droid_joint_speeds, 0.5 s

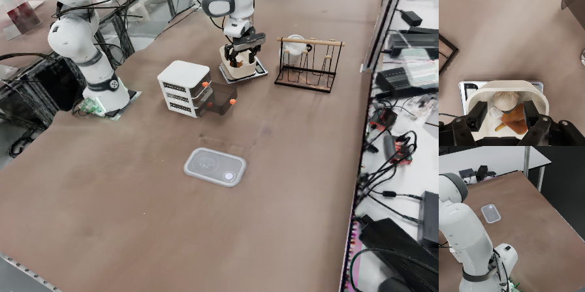R joints 23 22 7 -118 5 140 75, 499 314 72, -7 9 -99, -75 -66 -1, 58. Camera 885 -609 708, -35 56 -75, 91 41 -12

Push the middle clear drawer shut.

[-0.16, -0.07, -0.03, 0.32, 0.05, -0.50, -0.43, 0.09]
